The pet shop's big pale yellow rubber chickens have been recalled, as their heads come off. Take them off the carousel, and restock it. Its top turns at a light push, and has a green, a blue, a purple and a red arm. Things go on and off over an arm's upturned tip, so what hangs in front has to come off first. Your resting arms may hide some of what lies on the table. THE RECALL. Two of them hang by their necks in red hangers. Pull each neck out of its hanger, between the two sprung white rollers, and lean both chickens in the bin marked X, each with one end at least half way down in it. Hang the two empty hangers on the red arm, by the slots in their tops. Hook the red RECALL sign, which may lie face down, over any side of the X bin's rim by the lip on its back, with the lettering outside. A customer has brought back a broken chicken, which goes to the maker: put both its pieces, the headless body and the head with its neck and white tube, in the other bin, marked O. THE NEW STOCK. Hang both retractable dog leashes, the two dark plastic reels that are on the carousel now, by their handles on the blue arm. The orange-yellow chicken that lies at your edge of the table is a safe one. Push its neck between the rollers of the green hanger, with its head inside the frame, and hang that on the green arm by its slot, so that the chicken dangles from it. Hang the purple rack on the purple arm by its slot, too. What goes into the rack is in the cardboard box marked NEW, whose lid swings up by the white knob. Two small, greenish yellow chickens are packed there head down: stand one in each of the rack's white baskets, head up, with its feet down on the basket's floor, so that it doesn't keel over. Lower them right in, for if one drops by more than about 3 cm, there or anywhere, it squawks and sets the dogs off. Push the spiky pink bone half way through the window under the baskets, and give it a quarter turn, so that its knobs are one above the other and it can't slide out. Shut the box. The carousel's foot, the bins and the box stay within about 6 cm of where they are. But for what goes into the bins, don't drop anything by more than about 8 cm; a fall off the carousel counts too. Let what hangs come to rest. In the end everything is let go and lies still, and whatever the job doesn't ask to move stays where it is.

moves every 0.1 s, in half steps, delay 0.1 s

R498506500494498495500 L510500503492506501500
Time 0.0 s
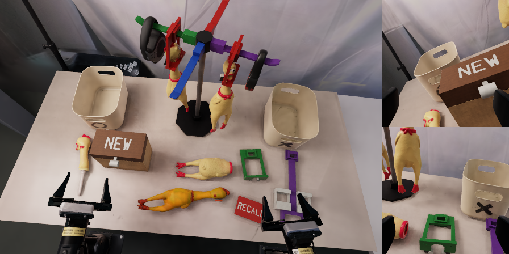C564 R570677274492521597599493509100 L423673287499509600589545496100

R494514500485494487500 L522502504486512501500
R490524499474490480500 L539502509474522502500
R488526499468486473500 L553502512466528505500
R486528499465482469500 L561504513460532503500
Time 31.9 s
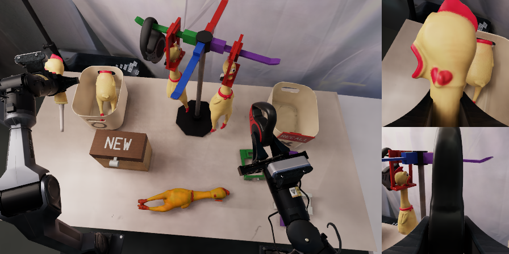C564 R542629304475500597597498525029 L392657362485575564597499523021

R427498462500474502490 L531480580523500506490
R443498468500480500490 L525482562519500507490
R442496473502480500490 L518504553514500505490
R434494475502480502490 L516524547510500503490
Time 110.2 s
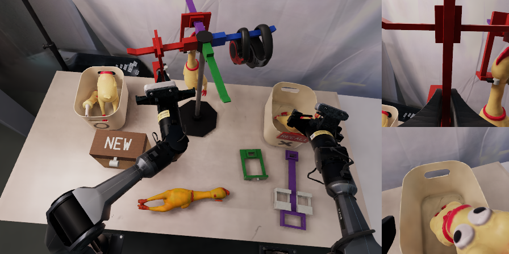C564 R599666335523557579594508467099 L479634353480500598598500520008

R483512485494498502500 L504504500
R483514485492496503500 L506502500
R483516485492496503500 L506502502
R481518484490496503500 L506502502
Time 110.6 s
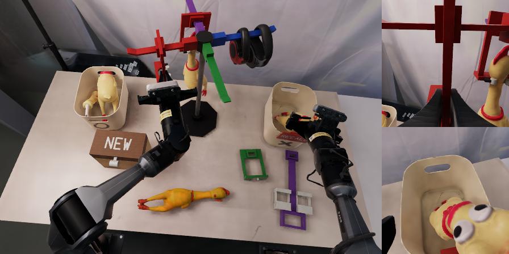C564 R597667334522559578594507468099 L480634354480500598598500520008

R481518484490496503500 L508502501
R478520482490496501500 L508502501
R478520482490496503500 L508502501
R478520482490496503500 L508502501
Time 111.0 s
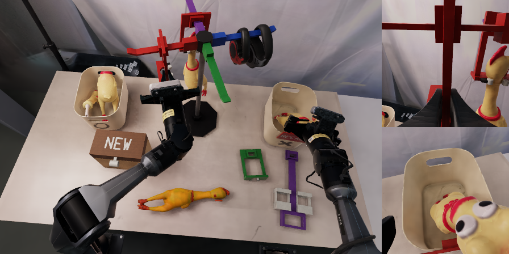C564 R596668332521562576595505469099 L482634354480500598598500520008

R481520484490496503500 L508502501
R480520482490496503500 L508502501
R478520482490496503500 L508502501
R478520482490496503500 L506502502
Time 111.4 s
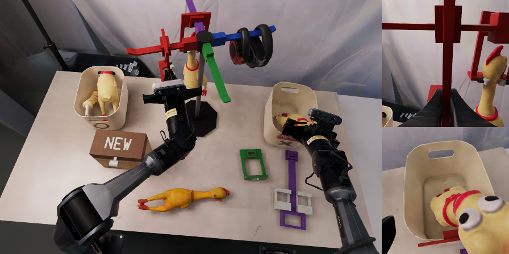C564 R594670329520565573596504471099 L484634355480500598598500520008

R478520482490496503500 L506502502
R481520484490498503500 L506502502
R481522484490498503500 L508502499
R481522484490496503500 L508502499
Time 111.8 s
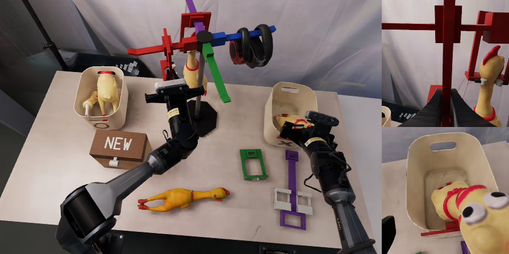C564 R592671328519568571596503472099 L485634355480500598598500520008

R481522484488496503500 L508502501
R480524482488496503500 L508502501
R478524482488496503500 L508502501
R479524484490496503500 L508502501
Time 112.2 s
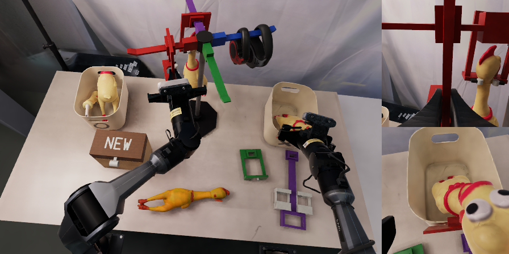C564 R591673326518571568596501474099 L487634356480500598598500520008

R481524484488496503500 L508502501
R480524482488496503500 L508502501
R478526482488496503500 L508502501
R478526482488496503500 L508502501
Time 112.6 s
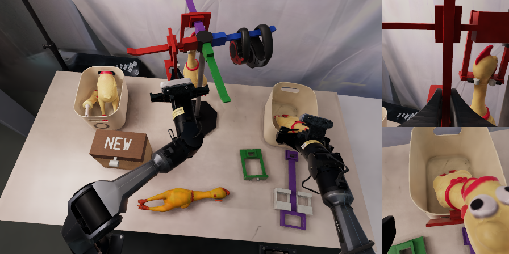C564 R589674324517573566597501475099 L488634356480500598598500520008

R478526482488496503500 L508502501
R480526482488496503500 L508502501
R480526482488496503500 L506502500
R480528482488496505500 L504504500
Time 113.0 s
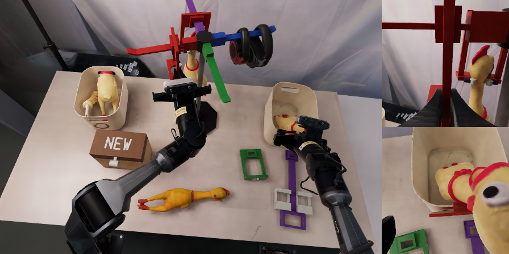C564 R587676322515576563597500477099 L490634356480500598598500520008

R481528484488494505500 L502504500
R481526484488494503500 L502504500
R481526484486496503500 L502504500
R481528484486496503500 L502504500
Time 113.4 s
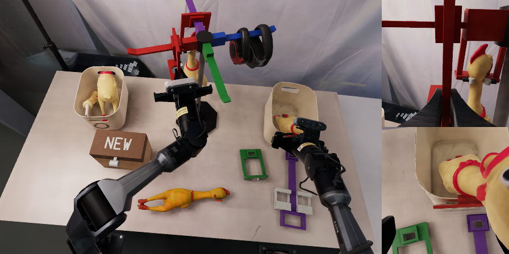C564 R586678321513578561598500479099 L491635356480500598598501520008

R481528484486496503500
R481528486488496503500 L502504500
R481530486486496503500
R481532484486496503500 L502504500
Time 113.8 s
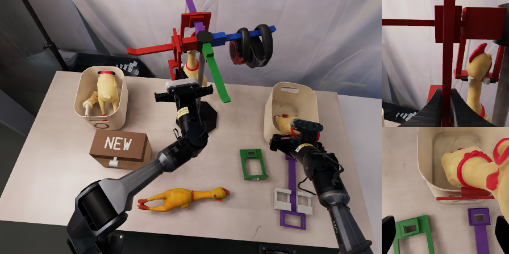C564 R584679319512581558598499481099 L491635357480500598598501520008

R481534484486496503500 L502504500
R483530485488496503500 L502504500
R483530485486496503500 L502504500
R483532483486496503500 L502504500
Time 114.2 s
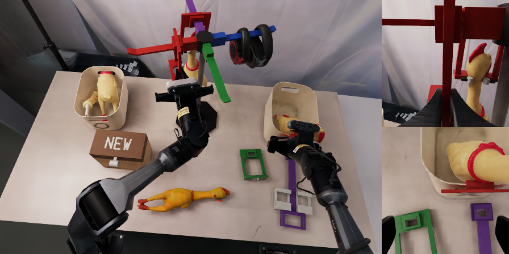C564 R583681318511583555598498483099 L491635357480500598598501520008

R481532484486496503500
R481532486486496503500
R481534486486496503500
R481534484484494503500
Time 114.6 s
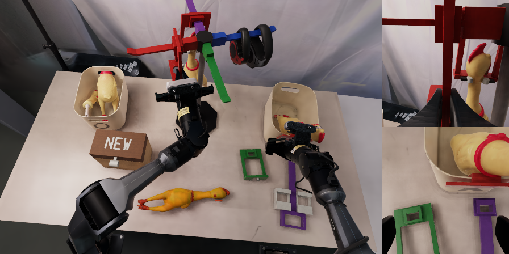C564 R581684317510585552599498485099 L491635357480500598598500520008

R481532484486494503500
R483532483486496503500
R483532483486496503500
R483534483484496503500
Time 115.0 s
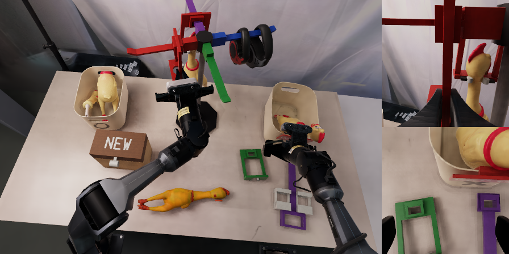C564 R580686316508587548599498487099 L491635357480500598598500520008

R480534482484496503500
R483530483486496503500
R483528485488496503500
R483528485488496503500
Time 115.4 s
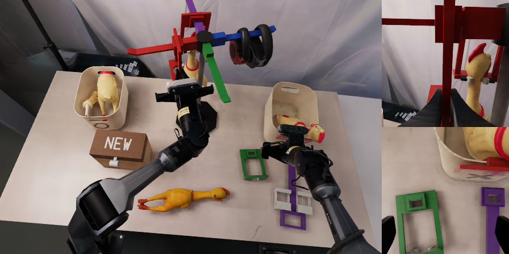C564 R579688315507589544599498489099 L491635357480500598598500520008

R481530484486496503500
R480532482486496503500
R482532481484496503500
R483532483484496503500
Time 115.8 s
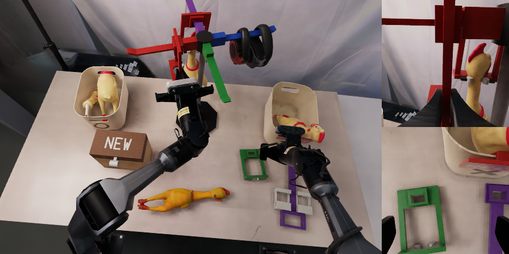C564 R577691314506591541600498491099 L491635357480500598598500520008

R482532481484496503500
R481530484486496503500
R481526486488496503500
R481528486486496501500
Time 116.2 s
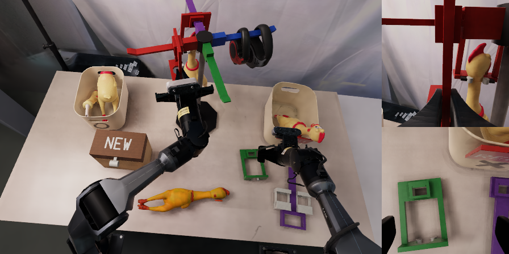C564 R576693313505593537600498493099 L491635357480500598598500520008

R483528483486496501500
R485524485488496503500
R485522487488498503500
R483524485488496503500
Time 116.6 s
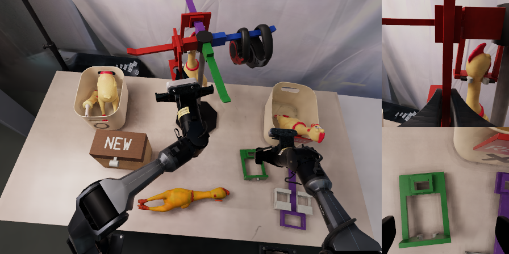C564 R574696311504594533600497496099 L491635357480500598598500520008

R483526485488496503500
R481524486488496503500
R481526486486496503500
R483526483486496503500
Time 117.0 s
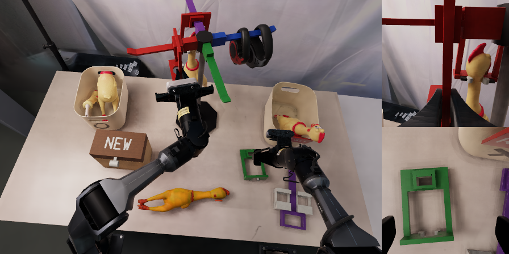C564 R573698310503596529600498498099 L491635357480500598598500520008

R483526483486496501500
R481524486488496501500
R481524486488496503500
R483524485486496503500
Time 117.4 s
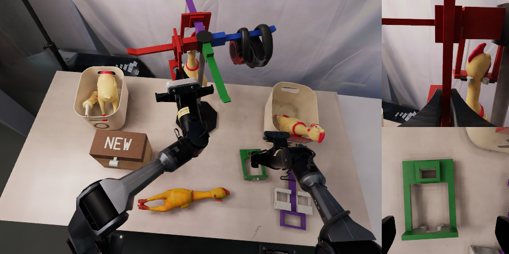C564 R571701309502597525600498500099 L491635357480500598598500520008

R483524485486496503500
R485518487488498503500
R483516489490498503500
R483518489490498503500
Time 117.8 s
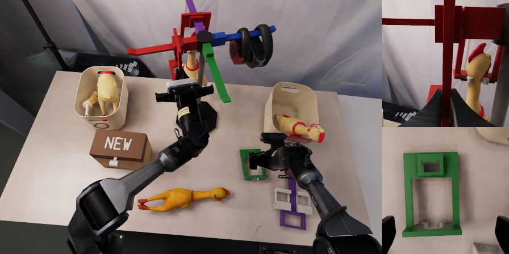C564 R570703308501598520600498502099 L491635357480500598598500520008

R483520487488496501500
R483522485488496501500
R481522486488496501500
R483522485488496503500
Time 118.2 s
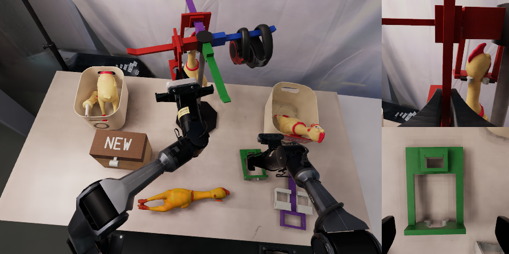C564 R569705307501599517600498504099 L491635357480500598598500520008

R483520487488496503500
R487516489490498503500
R487510491492498503500
R489508493494500502500
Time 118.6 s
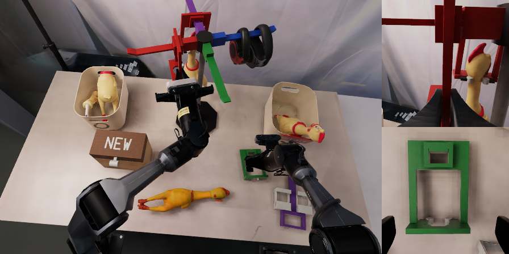C564 R568707306500599514600499505099 L491635357480500598598500520008

R489506493
R491506493
R491508493
R493506493
R496504496
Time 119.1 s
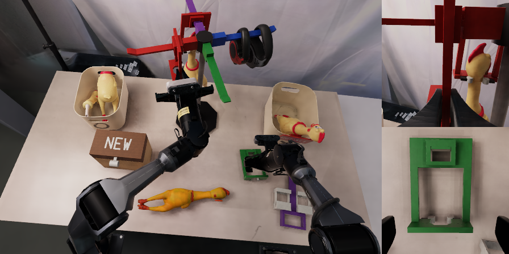C564 R567707306500599512600500505099 L491635357480500598598500520008

R498502498
hold
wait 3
R498516502 L500500500500500500529
R496532504 L500500500500500500529
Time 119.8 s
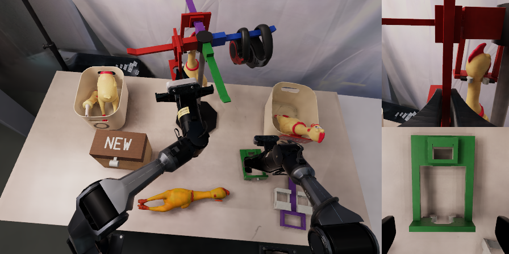C564 R567708305499599511600500505099 L491635357480501598598500520014

R495548506 L506500473500504500521
R495558506 L512498447500510500500
R496556504 L518502424500522504500
R498550504 L519500416502530506500
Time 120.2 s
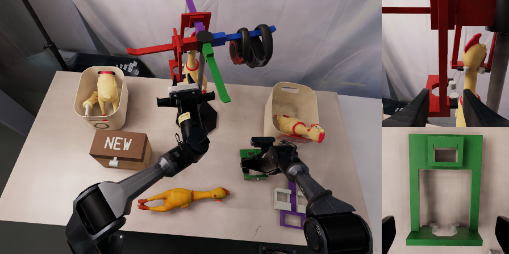C564 R566716306500599511600500506099 L493638350485504599599502515035

R500544504 L520510430503538510500
R500542504 L524518444501544514500
R500544504 L526528454499548514500
R500544502 L527532458495548512500
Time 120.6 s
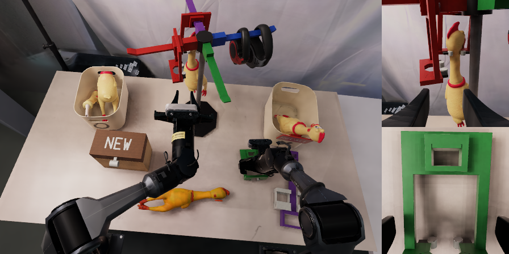C564 R566722308499599511600500505099 L496643339506506600599510493035

R500530500 L527534456493548511500
R500518498 L525534456491548511500
R500508498 L523538456489546511500
R502504496 L520542454487544511500
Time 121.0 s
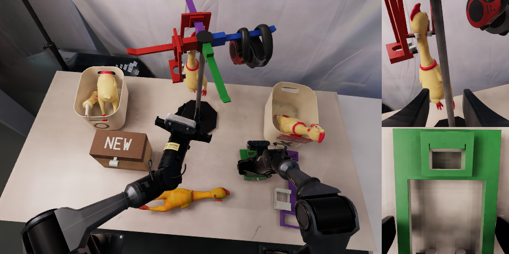C564 R565726308499599511600500505099 L501651332532514594593515466035

R502504496 L522544452483542511500
R502504496 L522546450481542512500
R502504498 L522548448479540514500
L520550446477538516500
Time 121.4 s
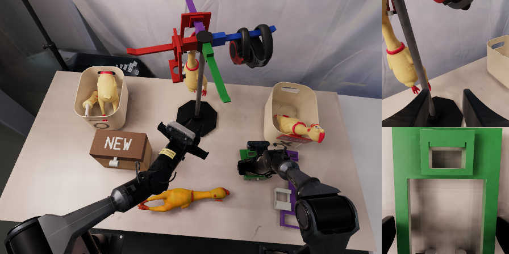C564 R565726308499599511600500505099 L505660323551527581581515444035

L518550446476536520500
L516552449476534522500
L516554449474534522500
L516552449474536524500
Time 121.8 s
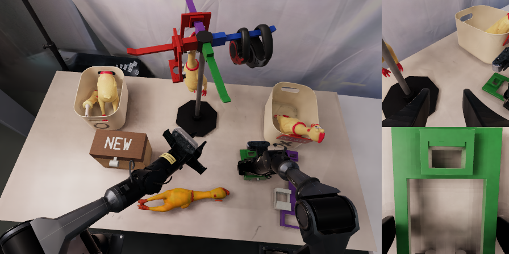C564 R565726308499599512600500505099 L508671313563548562565512425035

L516550451476534524500
L516548453478534524500
L515548457478532526500
L513548457478530528500
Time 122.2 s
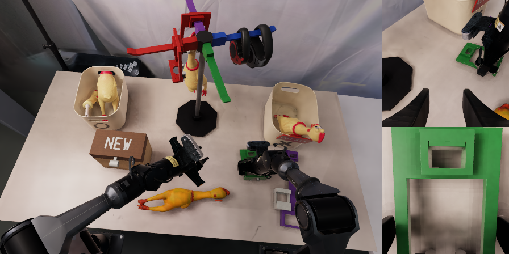C564 R565726308499599512600500505099 L511680304565564541547508412035

L513548459480528530500
L511548459480526530500
L511548461480526532500
L513546457481526534500
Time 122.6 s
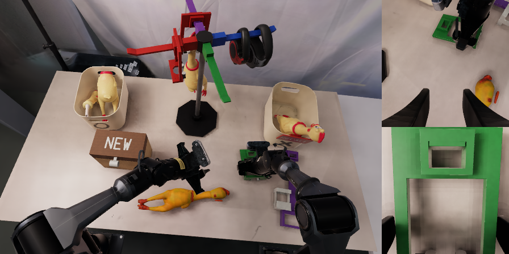C564 R565726308499599512600500505099 L512687298559576525534504406035

L511546459483524537500
L509546459485524539500
L507544461489522539500
L505540465491520537500
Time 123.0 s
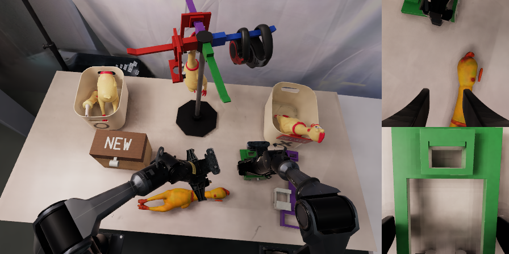C564 R565726308499599512600500505099 L515694291545589510520501402035

L502528476494514527500
L501522482496512524500
L501518486500510522500
L501516488500508520500
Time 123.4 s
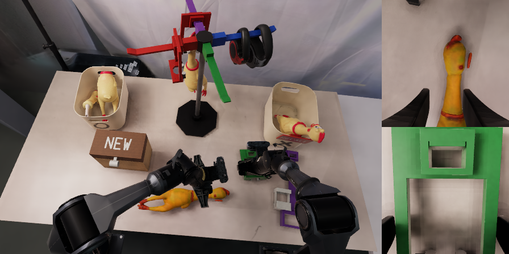C564 R565726308499599512600500505099 L515699286531595503511499401035

L501514490499506518500
L500510494501504512500
L500508496501504512500
L500508496503506512500
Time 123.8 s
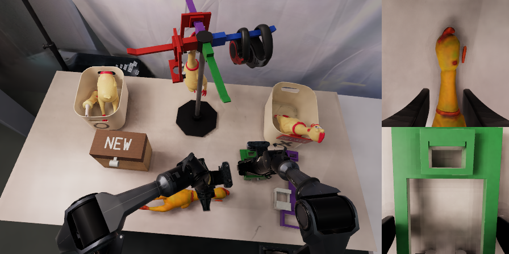C564 R565726308499599512600500505099 L516701284524597501508499400035

L502510494501506514500
L502510494503506512500
L500504500503502508500
hold
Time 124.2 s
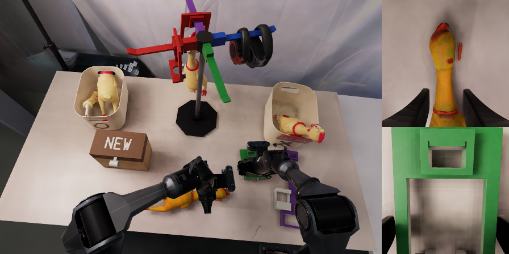C564 R565726308499599512600500505099 L516703282518598501504500400035

L498496506
L498496506
L498498506
L500498504
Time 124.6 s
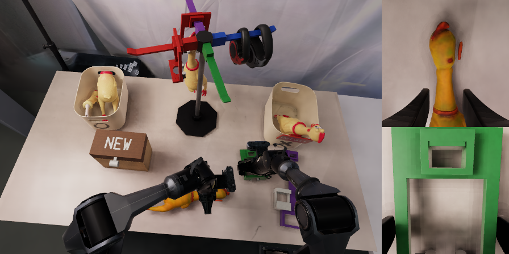C564 R565726308499599512600500505099 L516703283518598501505501400035

hold
hold
hold
hold
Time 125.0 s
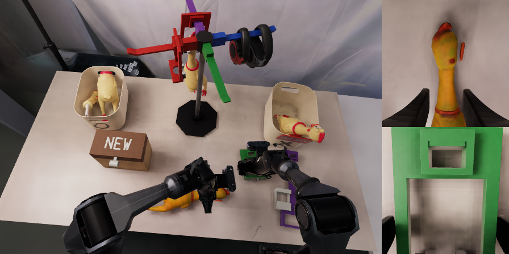C564 R565726308499599512600500505099 L516703283518598502505501400035

R500500500500502500460 L488518499500498500524
R500500500500502500460 L476538498500496500524
R500500500500502500460 L465562495498494502513
R500500500500502500460 L468566497
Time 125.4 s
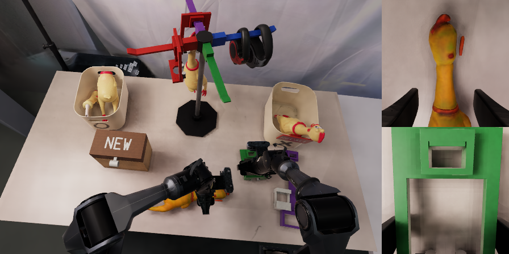C564 R565726308499599512600500505088 L513709282515599501506500400059

R500500500500502500460 L480546500502496496500
L490542505502496494500
L498540506502496494500
L500540504
